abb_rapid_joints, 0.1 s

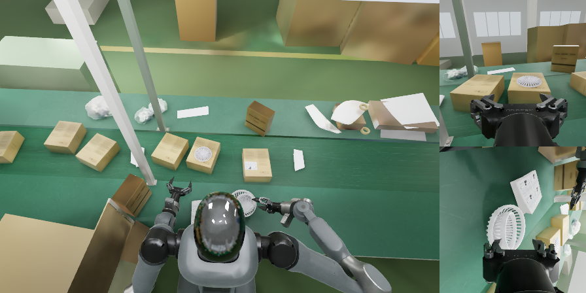R joints -124 20 59 128 -41 34 -21, 299 -203 147, 35 66 -67, 31 59 75, 69. L joints 109 -72 -35 -130 -16 15 -2, 424 226 173, 96 -13 -26, -14 -99 -3, 102. Camera -164 2 1410, 55 1 -83, 4 -100 1
T_ROB_R: MoveAbsJ [-124.5,20.2,58.8,127.8,-41.2,33.9,-21.5], vmax, fine, tool0;
T_ROB_R: g_MoveTo 69.2;
T_ROB_L: MoveAbsJ [108.9,-71.6,-34.8,-130.2,-15.8,14.8,-2.3], vmax, fine, tool0;
T_ROB_L: g_MoveTo 101.8;

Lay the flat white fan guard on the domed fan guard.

T_ROB_R: MoveAbsJ [-124.9,19.9,59.0,127.9,-41.2,33.8,-21.3], vmax, fine, tool0;
T_ROB_R: g_MoveTo 69.8;
